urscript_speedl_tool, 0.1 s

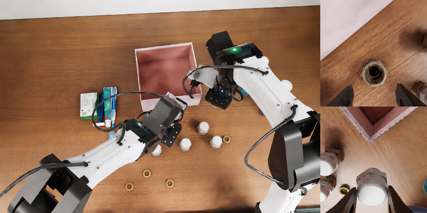R 157 790 339, 1 100 -1, 50 0 87, 31. L 8 832 275, 27 87 41, 84 0 -55, 43. Camera 894, -2 93 37, 100 2 0

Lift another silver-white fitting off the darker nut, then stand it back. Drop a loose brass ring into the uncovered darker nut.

speedl(in_tool([0.000, 0.000, 0.000, 0.00, 0.00, 0.00]), a=5) # right
rq_move(203) # right
speedl(in_tool([-0.004, -0.002, 0.004, 0.01, -0.03, 0.01]), a=5) # left
rq_move(138) # left
